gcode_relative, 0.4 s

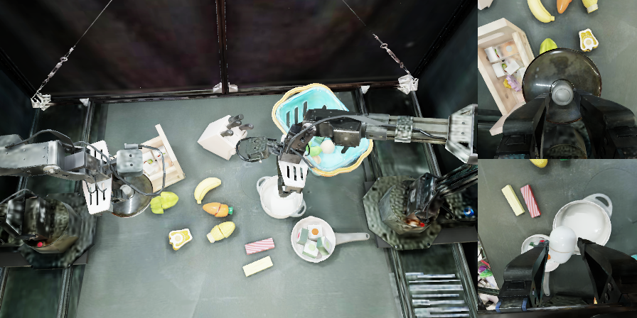R 43 -130 148, -27 22 -94, 95 -10 -30, 36. L 33 238 207, 5 -30 -95, -99 -14 -1, 26. Camera -252 -10 973, 42 -2 -91, -5 -100 0

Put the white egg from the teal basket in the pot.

T1 G91 G1 X0.9 Y0.3 Z-32.0 A0.1 B0.1 C0.1 S29.5
T2 G91 G1 X0.0 Y0.0 Z0.0 A0.0 B0.0 C0.0 S20.9
